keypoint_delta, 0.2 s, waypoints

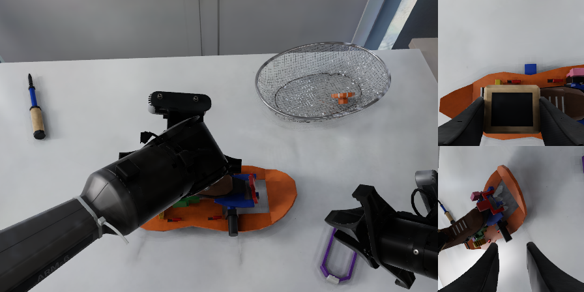R 174 490 192, -54 67 51, 49 74 -45, 25. L -64 482 291, -18 85 49, 98 18 4, 48. Camera 643, 0 83 56, 100 0 0

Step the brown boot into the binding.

R500500500498497502502503498 L501500498457491499545508503
